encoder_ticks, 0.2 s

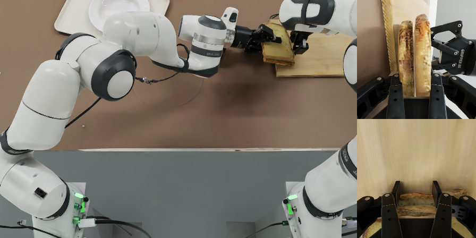R joints 18 8 -17 -132 10 140 84, 520 -380 20, 0 6 -100, -100 0 0, 50. L joints -37 55 -22 -75 -97 147 42, 516 -313 48, 1 -96 -28, 1 -28 96, 35. Camera -211 16 1063, 40 1 -92, 0 -100 -1
2253,2138,1851,541,2158,3643,3009,50,1626,2669,1799,1197,949,3725,2524,35

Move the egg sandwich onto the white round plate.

2258,2128,1850,531,2143,3645,3021,50,1631,2670,1795,1197,939,3718,2537,35
